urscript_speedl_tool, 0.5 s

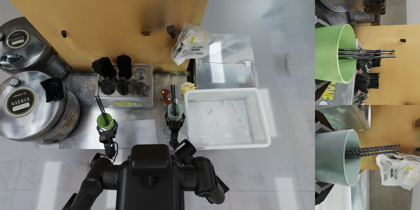R 110 1128 313, 7 13 99, 100 -2 -7, 88. L -344 1127 252, -21 7 98, 98 -1 21, 91. Camera 1334, -1 95 30, 100 1 0

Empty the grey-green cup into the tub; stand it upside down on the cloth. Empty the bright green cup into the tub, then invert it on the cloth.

speedl(in_tool([0.123, 0.150, 0.019, 0.15, -0.08, 0.09]), a=5) # right
rq_move(101) # right
speedl(in_tool([0.117, 0.177, -0.046, -0.01, -0.20, 0.13]), a=5) # left
rq_move(102) # left
